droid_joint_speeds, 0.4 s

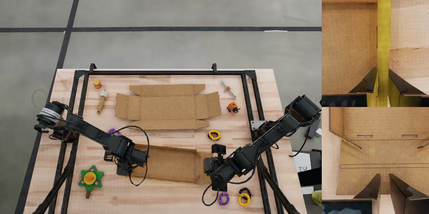R joints 38 92 49 -33 14 41, -158 -198 56, 3 36 -93, 100 -9 0, 9. L joints -19 107 62 -44 1 75, -109 168 24, -1 -1 -100, 9 100 -1, 8. Camera -301 6 1047, 41 1 -91, 0 -100 -1

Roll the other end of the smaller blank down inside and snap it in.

[0.04, -0.17, -0.15, 0.05, 0.06, 0.02, 0.89, 0.00, 0.00, 0.00, 0.00, 0.00, 0.00, 1.00]
